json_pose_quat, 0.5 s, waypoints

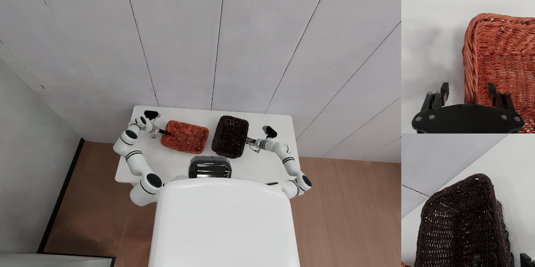R 462 -236 88, 51 44 -74, -20 -77 -60, 58. L 484 298 71, 33 -27 -90, -21 -95 21, 58. Camera -198 37 1333, 48 2 -87, 6 -100 2
{"right": {"position": [0.462, -0.236, 0.088], "rotation": [0.285, -0.915, 0.177, -0.225], "gripper": 0.058}, "left": {"position": [0.484, 0.298, 0.071], "rotation": [0.126, 0.972, -0.085, 0.180], "gripper": 0.058}}

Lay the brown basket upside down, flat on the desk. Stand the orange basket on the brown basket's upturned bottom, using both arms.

{"right": {"position": [0.465, -0.232, 0.084], "rotation": [0.287, -0.914, 0.177, -0.226], "gripper": 0.055}, "left": {"position": [0.484, 0.296, 0.072], "rotation": [0.128, 0.972, -0.083, 0.180], "gripper": 0.055}}
